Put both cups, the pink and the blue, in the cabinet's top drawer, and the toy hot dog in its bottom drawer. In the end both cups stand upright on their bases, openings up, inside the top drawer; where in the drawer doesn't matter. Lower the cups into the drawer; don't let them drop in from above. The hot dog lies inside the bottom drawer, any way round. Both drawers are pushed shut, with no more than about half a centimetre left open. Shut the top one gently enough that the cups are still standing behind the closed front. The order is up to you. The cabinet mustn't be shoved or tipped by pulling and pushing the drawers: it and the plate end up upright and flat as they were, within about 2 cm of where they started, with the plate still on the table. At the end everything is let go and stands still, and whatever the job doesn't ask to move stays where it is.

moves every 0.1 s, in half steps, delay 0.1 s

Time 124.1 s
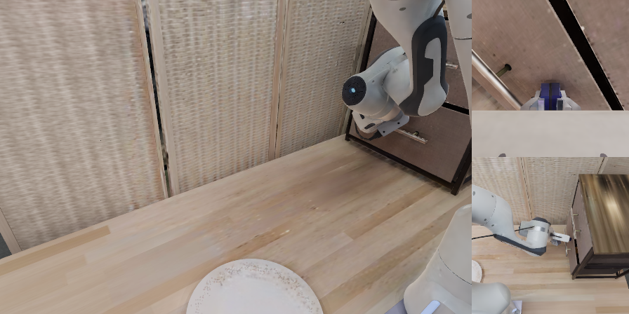C531 R628594468577541549442576528000e561488370

R531490526e484522523
R529490525
R526488523
R523486521
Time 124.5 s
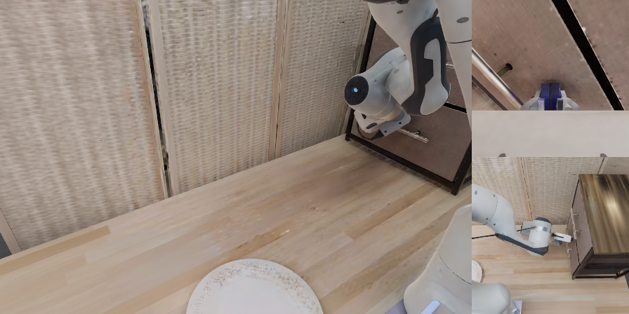C531 R630595469577541549441576528000e560490371

R521484520
R519484519
R516484517
R512486514
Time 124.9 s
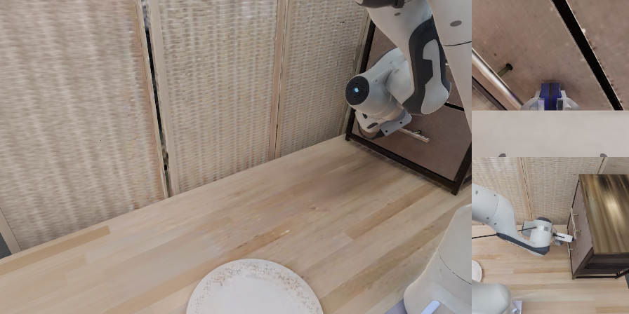C531 R630595470577541549441576528000e559491372

R513486513
R513486513
R513486513
R513486513
R513486513
R513486513
R513486513
R513486513
R513486513
R505486508
R495486501
R470484484
R444482469
R444484466
R430484450500502500540e503464429
